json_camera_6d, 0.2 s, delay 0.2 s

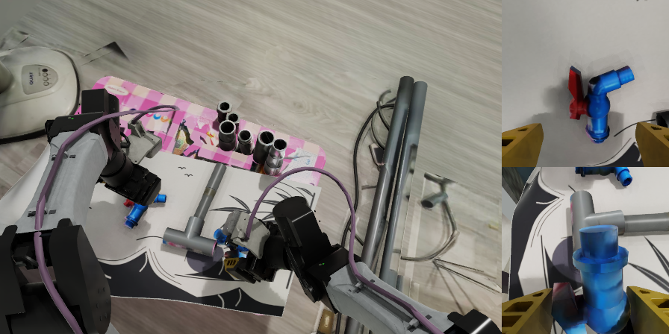R -29 156 758, -76 6 65, 33 -82 47, 52. L -238 38 791, 2 35 94, 89 42 -17, 68. Camera 828, 1 -42 -91
{"right": {"position": [-0.029, 0.156, 0.758], "rotation": [-0.559, -0.566, -0.606, 0.328, -0.822, 0.466], "gripper": 0.052}, "left": {"position": [-0.238, 0.038, 0.791], "rotation": [0.450, -0.837, 0.310, 0.893, 0.416, -0.172], "gripper": 0.068}}

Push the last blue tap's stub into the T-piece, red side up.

{"right": {"position": [-0.030, 0.165, 0.766], "rotation": [-0.619, -0.496, -0.609, 0.283, -0.864, 0.416], "gripper": 0.011}, "left": {"position": [-0.244, 0.060, 0.805], "rotation": [0.468, -0.793, 0.391, 0.884, 0.427, -0.192], "gripper": 0.069}}
